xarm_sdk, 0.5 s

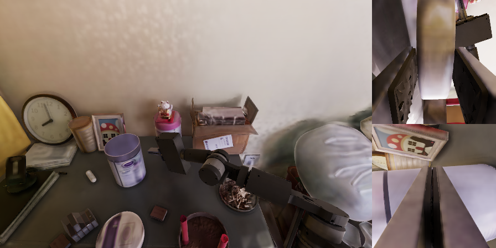R 636 140 116, 46 83 -33, -16 -29 -94, 0. L 285 226 26, 90 -44 1, -2 -1 100, 24. Base. Camera 145 0 583, 83 0 -56, 0 -100 0
right.set_servo_cartesian([635.7, 139.5, 116.3, -109.3, 0.2, -29.1])
right.set_gripper_position(0)
left.set_servo_cartesian([285.2, 226.1, 25.7, 89.3, -0.7, 64.2])
left.set_gripper_position(239)
base.move(0.0, 0.0, 0.0)

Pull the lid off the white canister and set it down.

right.set_servo_cartesian([635.7, 139.5, 116.4, -109.3, 0.2, -29.1])
left.set_servo_cartesian([286.4, 227.1, 16.8, 89.8, -0.5, 64.5])
left.set_gripper_position(0)
